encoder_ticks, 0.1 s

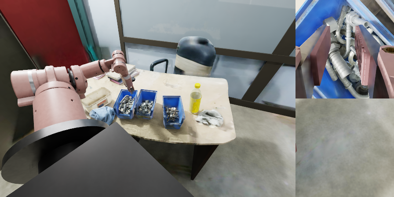R joints -101 83 115 -98 31 45 -16, 584 -455 10, 75 0 -66, 2 -100 2, 81. L joints -82 -44 85 -124 -39 97 -26, 460 629 155, 28 19 -94, -11 -97 -22, 23. Torso joints 162. Base. Head 44 42. Camera 42 39 724, 53 53 -67, 70 -71 -1
899,2993,3360,939,2399,2556,1865,81,1114,1546,3013,632,1609,3152,1747,23,162,0,0,2048,2552,2525

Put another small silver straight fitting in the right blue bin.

899,2993,3360,939,2399,2556,1865,81,1183,1560,3026,572,1664,3105,1847,22,162,0,0,2048,2551,2525
